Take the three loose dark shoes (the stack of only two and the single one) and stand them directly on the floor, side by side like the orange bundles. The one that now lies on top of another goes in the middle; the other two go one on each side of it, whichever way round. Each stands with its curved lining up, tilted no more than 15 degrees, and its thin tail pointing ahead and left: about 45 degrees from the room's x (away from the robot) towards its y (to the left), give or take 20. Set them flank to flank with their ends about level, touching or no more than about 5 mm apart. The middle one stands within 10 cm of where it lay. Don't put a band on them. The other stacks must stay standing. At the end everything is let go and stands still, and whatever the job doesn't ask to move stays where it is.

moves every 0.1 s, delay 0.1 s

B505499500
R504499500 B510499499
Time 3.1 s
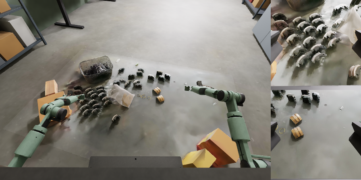C550 R608680407498566575600502501077e613638267 L395690395504565576600497498077e387639254 E500550

R504499500 B515498499
R503500500 B518497498
R503499501 B520497498
R502499500 B520496498
B520496498
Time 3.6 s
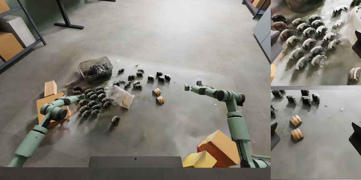C551 R603682411497566575600502502077e609639271 L391692398503565576600497498077e384641257 E500550

B520496498
B520496498
B520496498
B520496498
B520496498
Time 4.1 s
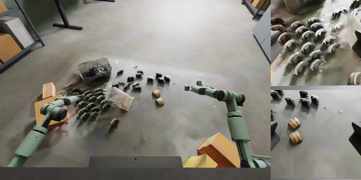C550 R604683410498566575600502501077e610640270 L391692398504565576600497498077e384642257 E500550

B520496498
B520496498
B520496497
B520496497
B520496497
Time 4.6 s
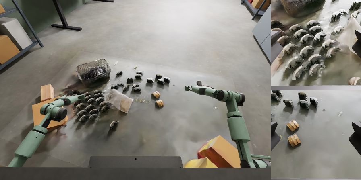C550 R603684409499566575600502500077e606641269 L390693400505565576600497497077e380642259 E500550

B520496498
B520496498
B520496498
B520496498
B520496497
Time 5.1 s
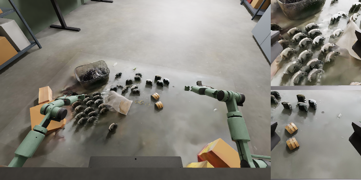C551 R603683415497566575600502502077e610640275 L391693402503565576600497499077e384642260 E500550

B520496497
B520496498
B520496498
B520496498
B520496498
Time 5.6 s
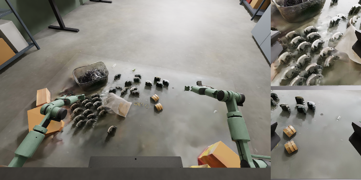C551 R606685411498566575600502501077e611642271 L394695400504565576600497498077e386644258 E500550

B520496498
B520496497
B519496497
B519496498
B519496498
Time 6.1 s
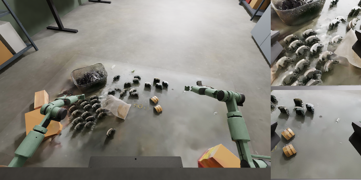C551 R606685411498566575600502501077e611642271 L393694400504565576600497498077e385644258 E500550

B520496498
B520496498
B520496497
B520496497
B520496498
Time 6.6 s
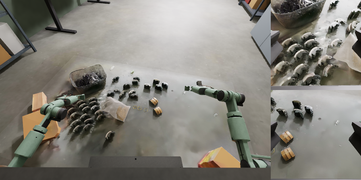C551 R603690410498566575600502501077e608647270 L390699398504565576600497498077e382649257 E500550

B520496498
B520496498
B520496497
B520496497
B520496498
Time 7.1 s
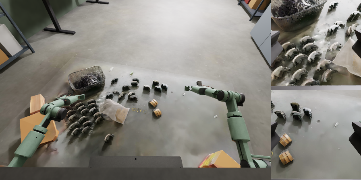C550 R605683411498566575600502501077e610640271 L392693400504565576600497497077e384642259 E500550

B520496498
B520496498
B520496498
B520496497
B520496497
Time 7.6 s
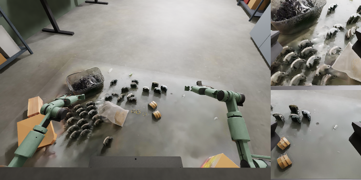C551 R604687406497566575600502502077e611644266 L391696392503565576600497499077e385645250 E500550

B520496498
B520496498
B520496498
B520496498
B520496497
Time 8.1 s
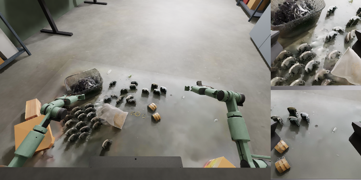C551 R609681410497566575600502502077e615639270 L396691397503565576600497499077e390640255 E500550

B520496497
B520496497
B520496498
B520496498
B520496498
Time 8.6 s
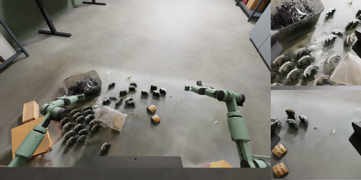C550 R606684411497566575600502502077e613641272 L394693398503565576600497499077e388643256 E500550

B520496498
B520496498
B520496498
B520496497
B520496497
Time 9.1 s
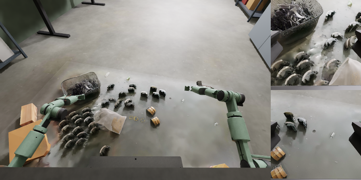C550 R606686412498566575600502502077e612643272 L393695400503565576600497498077e386645258 E500550

B520496497
B520496498
B520496498
B520496498
B520496498
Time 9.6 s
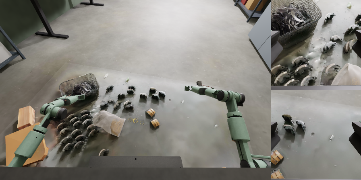C550 R606684410497566575600502503077e614641271 L394694396503565576600497499077e388643254 E500550

B520496497
B520496497
B520496498
B520496498
B520496498
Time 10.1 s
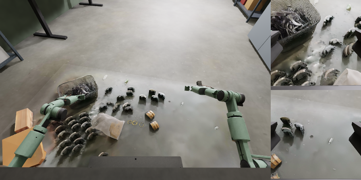C550 R606684411498566575600502501077e611641272 L394694400504565576600497498077e386643259 E500550

B520496498
B520496497
B520496497
B520496497
B520496498
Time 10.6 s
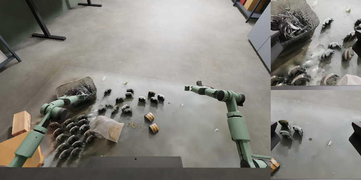C551 R604685408499566575600502500077e608642268 L391695398504565576600497497077e382644257 E500550

B520496498
B520496498
B520496498
B520496498
B520496497
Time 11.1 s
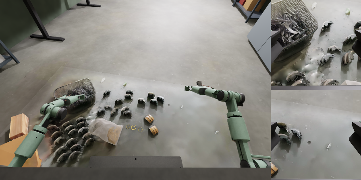C551 R605684412498566575600502501077e610641272 L392694400504565576600497498077e384643259 E500550

B520496497
B520496498
B520496498
B520496498
B520496497
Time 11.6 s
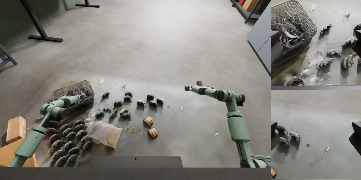C550 R603683416497566575600502502077e609640276 L390693403503565576600497499077e384642261 E500550

B520496497
B520496497
B520496498
B520496498
B520496498
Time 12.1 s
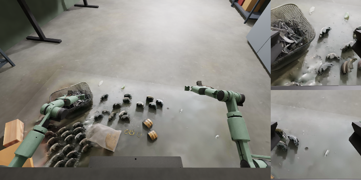C550 R609685414499566575600502500077e612643274 L396695405505565576600497497077e387644263 E500550

B520496498
B520496498
B520496497
B520496497
B520496498
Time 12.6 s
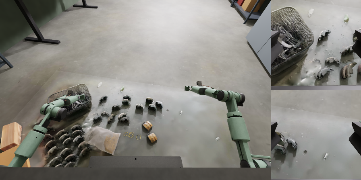C550 R603684408498566575600502501077e608641269 L391694398504565576600497497077e382643256 E500550

B520496498
B520496498
B520496497
B520496497
B520496497
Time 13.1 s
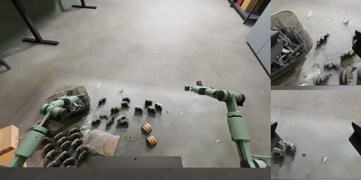C550 R606682410499566575600502500077e610639270 L393692402505565576600497497077e384641260 E500550

B520496498
B520496498
B520496498
B520496498
B520497497
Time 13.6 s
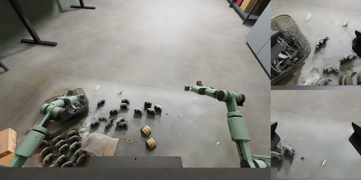C551 R607686410497566575600502502077e613643270 L394696397503565576600497498077e387645255 E500550

B520497498
B520496498
B520496498
B520496497
B520496497
